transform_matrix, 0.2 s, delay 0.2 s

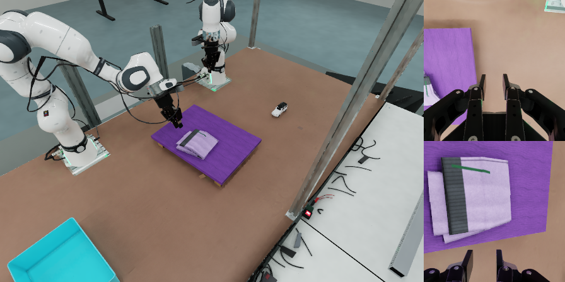R 372 -142 239, 50 7 -86, 86 9 51, 30. L 219 243 313, 0 0 -100, -7 100 0, 30. Camera 1064 -630 1018, -47 49 -73, 72 69 0
right matrix: -0.112 0.857 0.503 0.372 0.993 0.087 0.073 -0.142 0.019 0.508 -0.861 0.239; gripper: 0.030
left matrix: -0.997 -0.074 0.004 0.219 -0.074 0.997 0.002 0.243 -0.004 0.002 -1.000 0.313; gripper: 0.030

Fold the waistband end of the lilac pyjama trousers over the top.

right matrix: -0.116 0.979 0.165 0.388 0.990 0.101 0.098 -0.183 0.080 0.175 -0.981 0.300
left matrix: -0.997 -0.074 0.003 0.220 -0.074 0.997 0.001 0.243 -0.003 0.001 -1.000 0.313
